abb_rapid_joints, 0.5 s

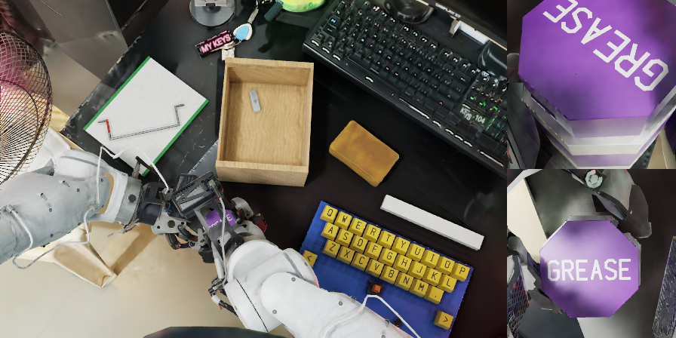R joints -56 -73 20 -99 -63 27 59, 352 85 90, 45 40 -80, 67 -74 1, 64. L joints 36 -62 13 -44 72 -34 56, 352 88 32, -5 -94 -35, -100 5 0, 59. Camera 186 4 1079, 25 4 -97, 17 -98 0
T_ROB_R: MoveAbsJ [-55.8,-72.7,20.4,-99.4,-63.1,27.5,58.6], vmax, fine, tool0;
T_ROB_R: g_MoveTo 64.0;
T_ROB_L: MoveAbsJ [35.9,-61.6,13.0,-44.2,72.3,-34.3,55.7], vmax, fine, tool0;
T_ROB_L: g_MoveTo 58.9;

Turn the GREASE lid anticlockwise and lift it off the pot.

T_ROB_R: MoveAbsJ [-56.3,-73.0,20.3,-98.2,-62.6,26.6,57.4], vmax, fine, tool0;
T_ROB_R: g_MoveTo 36.6;
T_ROB_L: g_MoveTo 46.4;
